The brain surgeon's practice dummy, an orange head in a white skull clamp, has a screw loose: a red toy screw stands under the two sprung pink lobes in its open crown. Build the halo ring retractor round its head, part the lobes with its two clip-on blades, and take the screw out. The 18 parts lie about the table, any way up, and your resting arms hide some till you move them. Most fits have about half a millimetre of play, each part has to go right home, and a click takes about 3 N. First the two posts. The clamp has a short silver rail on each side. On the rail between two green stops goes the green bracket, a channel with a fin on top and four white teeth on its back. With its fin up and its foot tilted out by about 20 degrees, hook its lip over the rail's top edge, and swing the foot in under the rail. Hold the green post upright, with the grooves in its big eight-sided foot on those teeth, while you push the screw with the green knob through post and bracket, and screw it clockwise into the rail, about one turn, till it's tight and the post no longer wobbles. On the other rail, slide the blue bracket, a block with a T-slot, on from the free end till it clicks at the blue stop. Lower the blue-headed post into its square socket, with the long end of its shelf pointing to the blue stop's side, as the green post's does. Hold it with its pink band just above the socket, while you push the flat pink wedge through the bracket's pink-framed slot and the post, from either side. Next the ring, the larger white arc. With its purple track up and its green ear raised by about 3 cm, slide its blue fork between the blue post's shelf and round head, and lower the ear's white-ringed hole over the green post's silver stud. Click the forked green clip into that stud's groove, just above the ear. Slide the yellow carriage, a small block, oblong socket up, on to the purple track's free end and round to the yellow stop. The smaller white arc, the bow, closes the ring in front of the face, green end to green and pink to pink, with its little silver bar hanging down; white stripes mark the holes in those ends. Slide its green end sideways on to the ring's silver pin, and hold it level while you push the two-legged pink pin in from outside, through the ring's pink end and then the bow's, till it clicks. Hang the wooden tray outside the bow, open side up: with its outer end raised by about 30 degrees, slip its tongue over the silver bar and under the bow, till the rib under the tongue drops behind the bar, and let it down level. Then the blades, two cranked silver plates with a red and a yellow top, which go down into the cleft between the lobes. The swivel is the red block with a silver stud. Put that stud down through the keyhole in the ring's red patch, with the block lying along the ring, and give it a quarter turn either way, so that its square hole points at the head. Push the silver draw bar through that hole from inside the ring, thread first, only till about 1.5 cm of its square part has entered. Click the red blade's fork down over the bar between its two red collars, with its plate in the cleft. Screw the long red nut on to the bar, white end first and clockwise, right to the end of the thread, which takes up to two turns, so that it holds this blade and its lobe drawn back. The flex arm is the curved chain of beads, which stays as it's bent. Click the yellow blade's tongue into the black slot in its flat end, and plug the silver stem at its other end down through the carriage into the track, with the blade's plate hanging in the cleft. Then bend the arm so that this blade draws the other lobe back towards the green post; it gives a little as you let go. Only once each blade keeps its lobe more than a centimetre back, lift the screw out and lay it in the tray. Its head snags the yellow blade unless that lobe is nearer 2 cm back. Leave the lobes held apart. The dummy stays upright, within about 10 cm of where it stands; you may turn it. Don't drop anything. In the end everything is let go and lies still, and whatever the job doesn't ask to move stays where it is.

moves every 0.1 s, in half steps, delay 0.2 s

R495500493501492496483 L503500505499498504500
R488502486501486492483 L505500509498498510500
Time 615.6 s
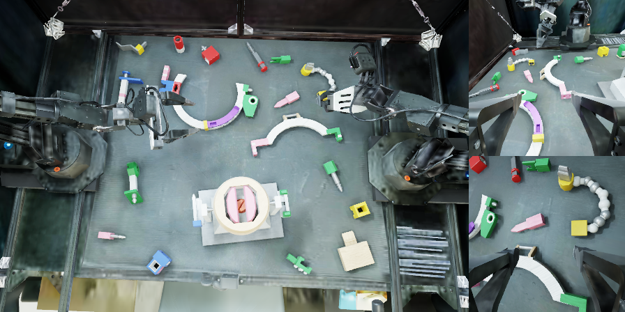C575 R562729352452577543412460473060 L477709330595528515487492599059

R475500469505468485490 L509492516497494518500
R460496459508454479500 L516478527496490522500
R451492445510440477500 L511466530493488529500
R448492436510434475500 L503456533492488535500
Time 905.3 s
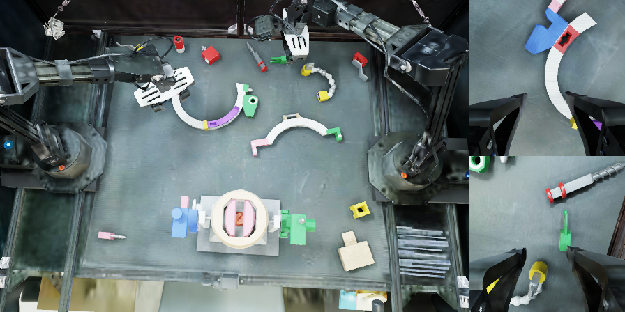C575 R540734390489599492511494401044 L456736352500600510413505450045

R501534508 L502512500
R500534498 L500508500
R503532494 L498506500
R503528492495502495500 L498506500
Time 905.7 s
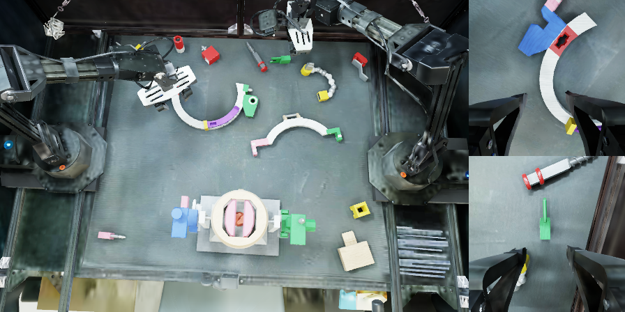C575 R541735395489599500511501401044 L458738353502600509414506449045

R503526492495502495500 L498506500
R503524492494500497500 L498506500
R501522494 L498506500
R501522494 L498506500
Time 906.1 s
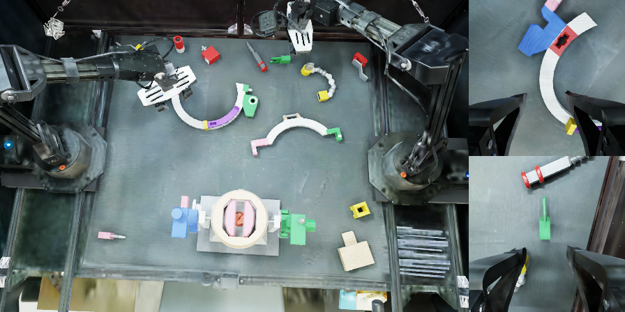C575 R542735395490600500510501401044 L458738353502600509414506449045

R501522494 L498506500
R501522494 L498506500
R501522494 L498506500
R501518494 L496504499
R501512496 L496502499
R500506498 L496502499
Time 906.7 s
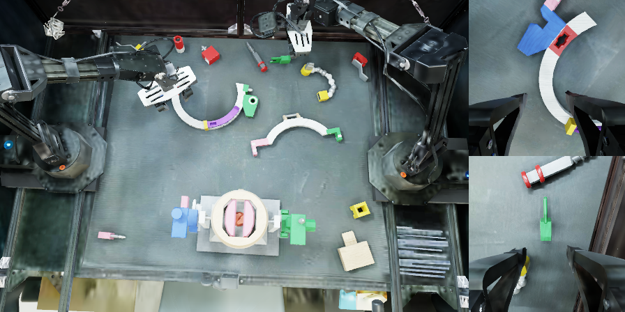C575 R542737395491600499510500401044 L458739353502600509414506449045

R500504498 L496502499
R500504498 L496502499
R500504498 L496502499
R500504498 L496502499
R500504498 L496502499
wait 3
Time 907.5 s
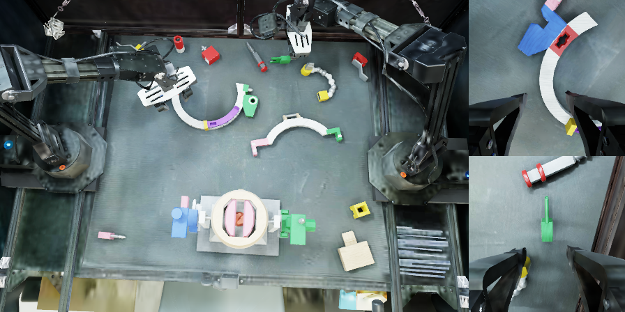C575 R542738395491600498510499401044 L458739353502600509415506448045

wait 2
L500506500
L500512502
L500518502
L500520502
L500520500
L502518500
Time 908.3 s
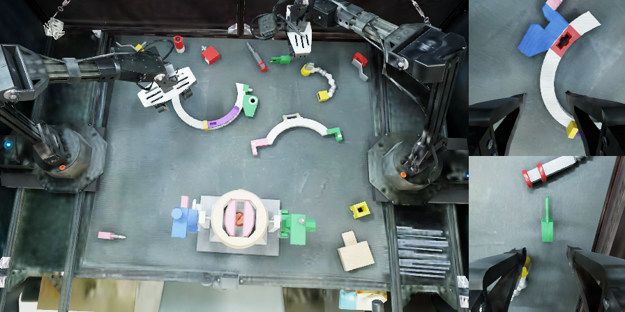C575 R542738395491600498510499401044 L458741353502600509415506448045

L500518500
L500518500
L500520500
L500516502
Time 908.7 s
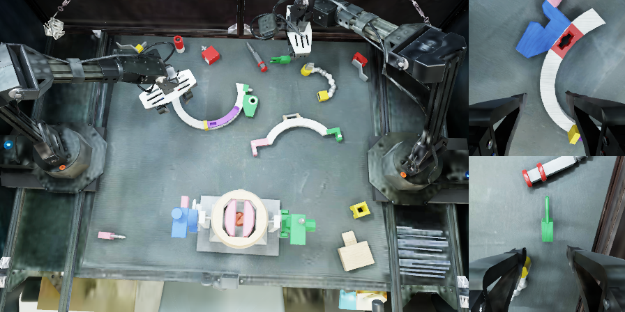C575 R542738395491600498510499401044 L458744353502600508414506449045

L500516502
L500516502
L500518502
L502516502
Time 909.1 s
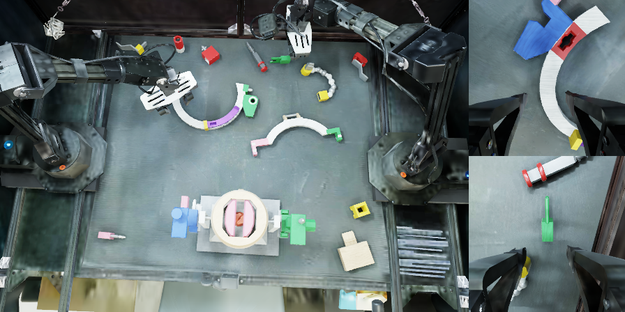C575 R542738395491600498510499401044 L458746353502600508414506449045

L500516502
L500516502
L500518502
L500516502
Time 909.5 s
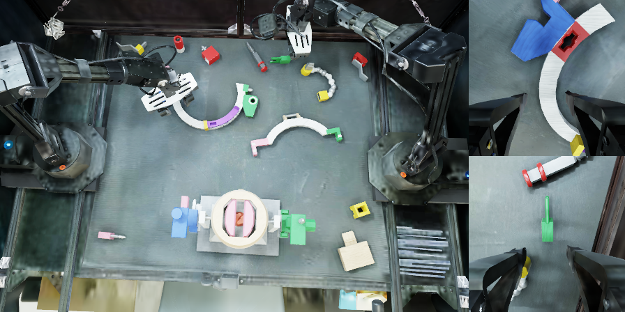C575 R542738395491600498510499401044 L458749354502600508414506449045

L498510502
L500504502
hold
hold
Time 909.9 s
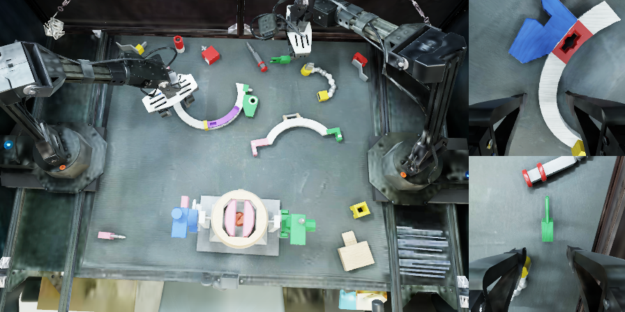C575 R542738395491600498510499401044 L458751354502600509414506449045

hold
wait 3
L502500500500500500460
L500500500500500502460
L502498498500500500467
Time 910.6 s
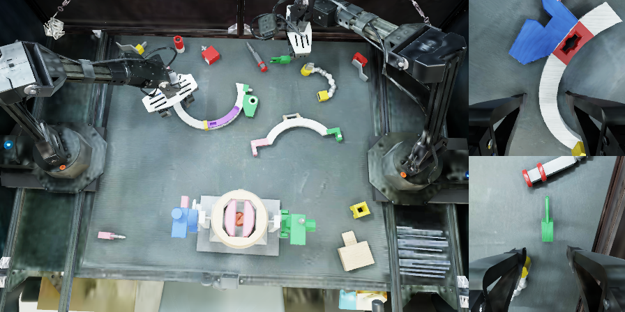C575 R542738395491600498510499401044 L458751354502600509415506448039

L500500500500500500479
L500500500500500500478
L502498500500500500478
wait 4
R498506500
R498510500
R496516499
R496520499
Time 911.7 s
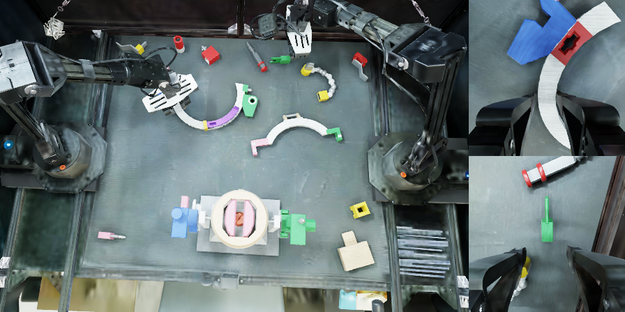C575 R542738395491600498510499401044 L458751354502600509415506448022

R496522497
R494520497
R495520495
R495522493
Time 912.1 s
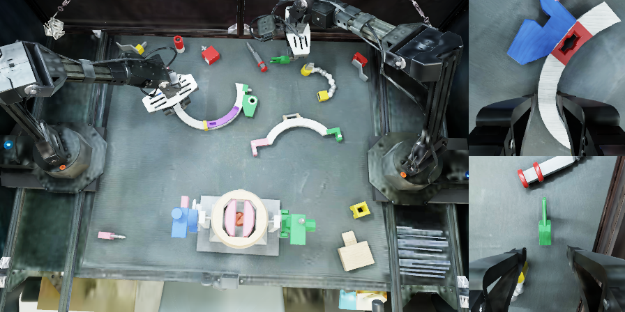C575 R541741395491600498510499400044 L458751354501600508415506448022

R493522493
R493518493
R493516493
R495518493
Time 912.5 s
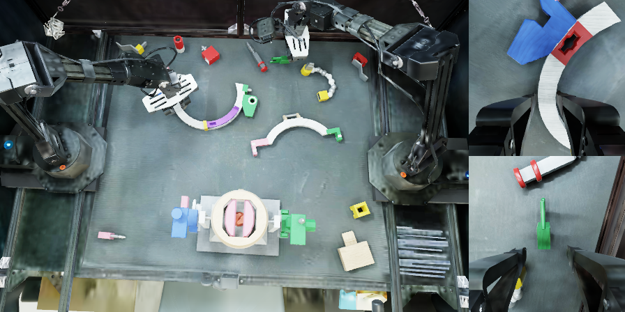C575 R541744396491600498510499400044 L458751354501600508415506448022

R495520493
R495518491
R495518491
R495518493
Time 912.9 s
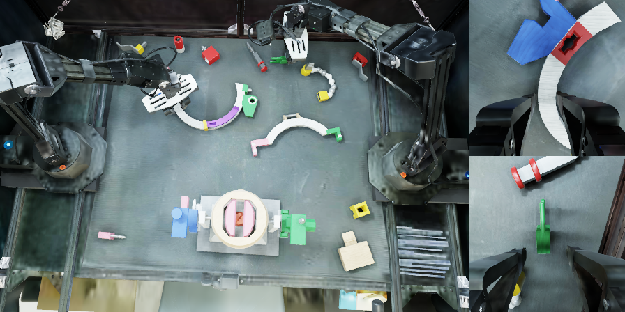C575 R541746396491600499510499400044 L458751354501600508415506448022

R493520493
R493518493
R493512491
R495508491
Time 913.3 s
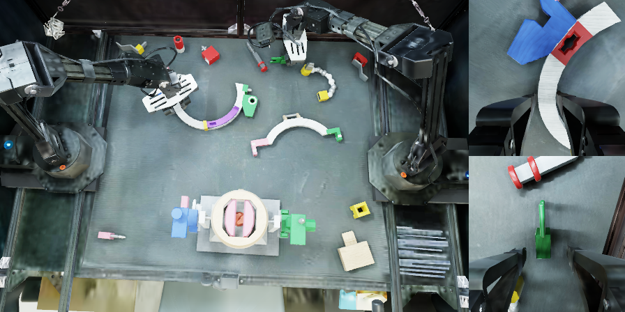C575 R541748396491600498510499400044 L458751354501600508415506448022

R497504493
R497504493
R497504493
R497504493
R497504493
R497504493
R497502495
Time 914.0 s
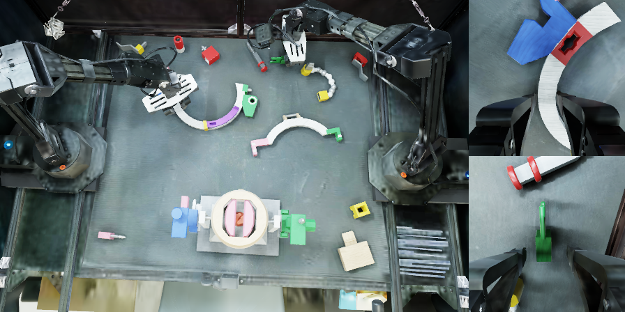C575 R540749395491600498510499400044 L458751354501600508415506448022

hold
hold
hold
R500500500500498500460
R500498500500498500460
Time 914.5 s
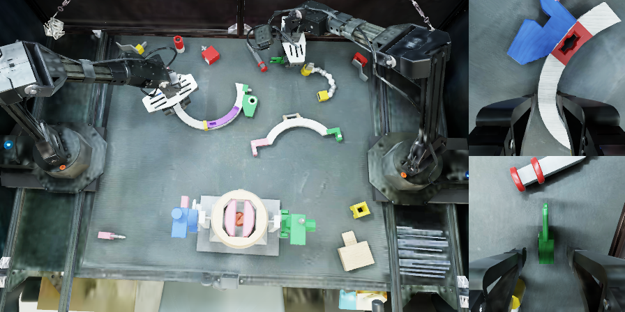C575 R540750395491600498510499401044 L458751354501600508415506448022

R500498500500500500470
R500498500502500500486
R500498500502500500486
R500500500500500500486
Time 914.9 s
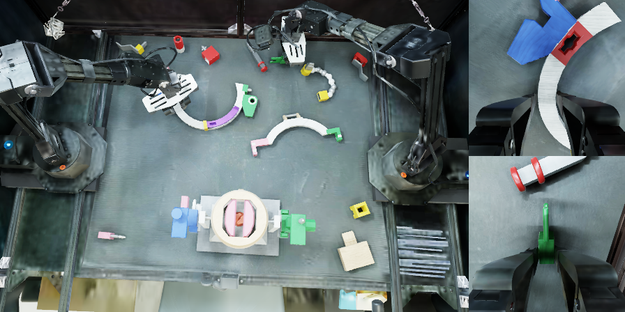C575 R540750395491600498510499401015 L458751354501600508415506448022

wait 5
L500496500
L500490500
L501454496
L501418492
R500494500 L535396472501496496490
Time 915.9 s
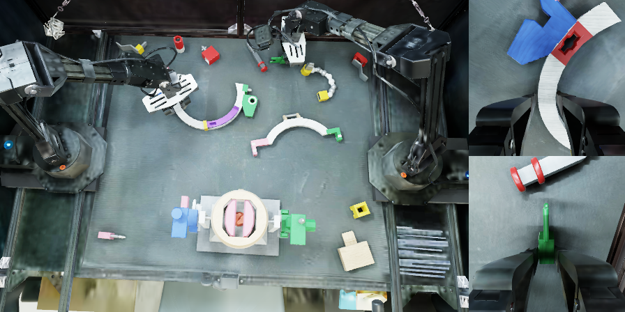C575 R540750395491600498510499401015 L457750354501600508415505448022

R500490500 L572392449501494492490
R502458500 L593398420502494490490
R506428499 L597400405502494490490
R500418476495500503490 L591400394500494488490
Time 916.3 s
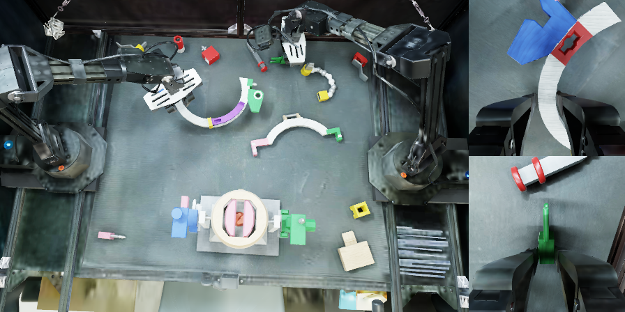C575 R541750394492600496511497401015 L465735347500600508418505444022

R494422454491500507490 L582400388500492490490
R486448406479500506490 L569402382498492489490
R482468367468500507490 L556404376497492491490
R484476343462500506490 L542406371497492491490
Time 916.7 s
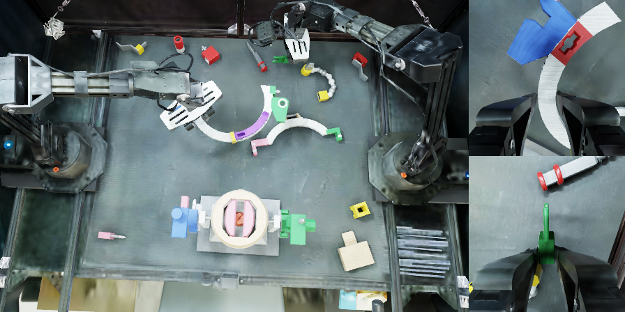C575 R541740386491599489511490401015 L480718328505600508422509439022

R489476338459500503490 L532404370497492491490
R497470339459500503490 L517406367495494493490
R503468338457500503490 L507406365495494493490
R509464339457500501490 L497412364493496495490
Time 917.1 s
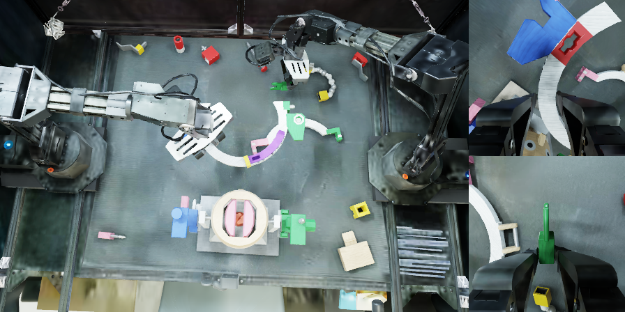C575 R539737359490593465512466407015 L485703306508599506426511434022

R515462340455500500490 L491418363493496495490
R521456341456500499490 L504448359494504497490
R527454344456500499490 L519474353494510497490
R532448345454498498490 L523498356494514497490
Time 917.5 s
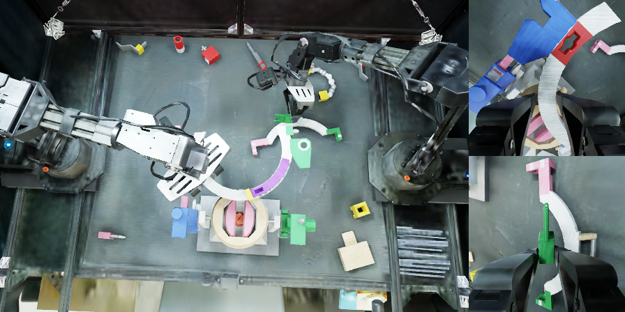C575 R541731332491581442511443419015 L485691282510599504428510431022

R538446346452498496490 L519508363494514497490
R544440351450500496490 L511506398496512497490
R550438352450500494490 L505502426496510497490
R556432359448500493490 L502494464
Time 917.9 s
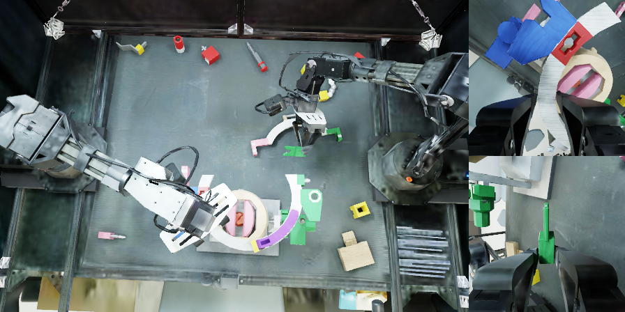C575 R547722306493562422510423437015 L489694259510599501423508437022

R562430362446498493490 L502490486
R571424372445498491490 L501486496
R576420377443500488490 L500486498
R577422393443500488490 L500486500
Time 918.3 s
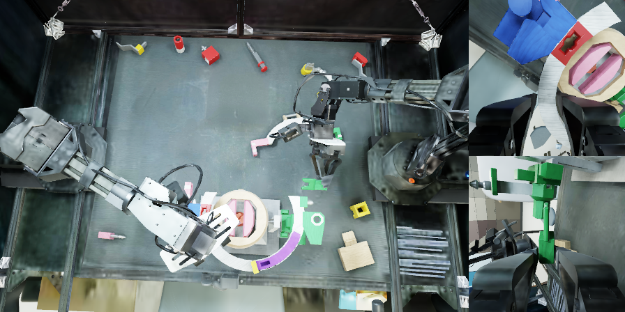C575 R556712286495540408507409460015 L489694254510599500421508439022

R575424407445500489490 L500488500
R560442435457500491490 L500490502
R546458455469500493490 L500488500
R526478478483502495490 L500488502
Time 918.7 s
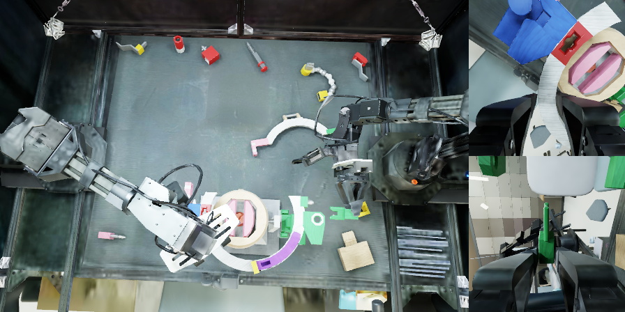C575 R569698267497507400501400493015 L489694254511599500421508439022

R514490490490502496490 L500488500
R505498497 L500490500
L500490500
L500490500
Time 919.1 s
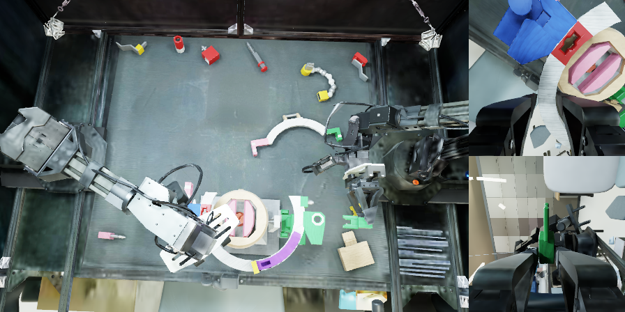C575 R572695264496501400500400499015 L489694254511599500421508439022

L500490500
R504500499 L500490500
L500492500
L500492500
L498492500
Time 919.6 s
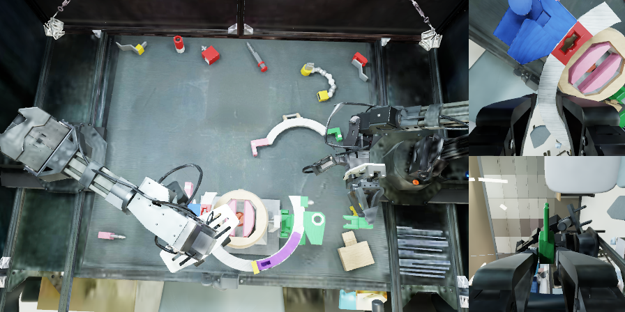C575 R572695264496500400500400500015 L489694254511599500421508439022

L500492500
L498492500
L498492500
L498492500
L500492502
L500492502
L500492502
L500492502
L500492502
L500492500
L498492500
L498494500
L498494502
L498494502
L498494502
L498504502
L498512502496498497490
L498516502
L493514503
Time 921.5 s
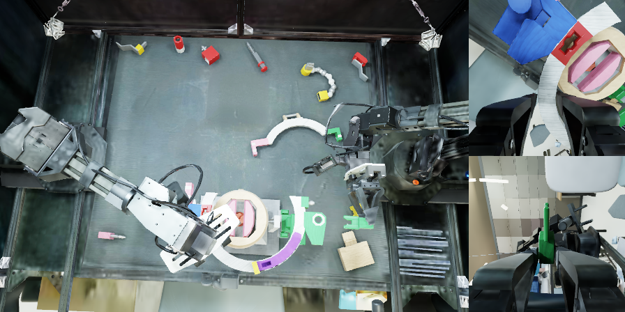C575 R573695264496499400499400501015 L490695254511599499422508438022

L493510505
L493510505498500500490
L493510505
L493512507
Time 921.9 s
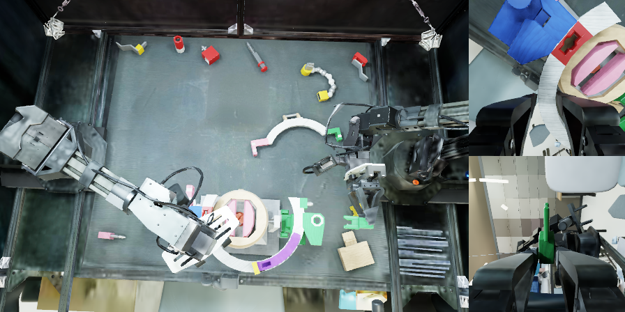C575 R573695264496499400499400501015 L490698253512599498422508438022

L493506507
L493502507
L495500507
L495500507
